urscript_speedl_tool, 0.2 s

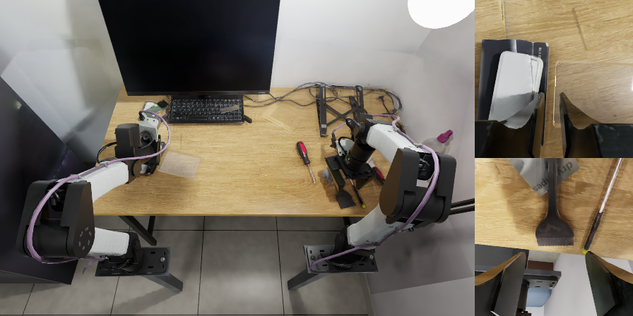R 377 774 369, 1 100 -5, 98 1 22, 69. L -266 767 494, 16 62 77, 98 1 -21, 18. Camera 828, 1 85 53, 100 -2 0

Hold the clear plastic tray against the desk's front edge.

speedl(in_tool([-0.002, 0.000, 0.030, -0.01, -0.04, -0.02]), a=5) # right
rq_move(53) # right
speedl(in_tool([-0.017, 0.004, 0.022, 0.00, 0.00, 0.00]), a=5) # left
rq_move(206) # left
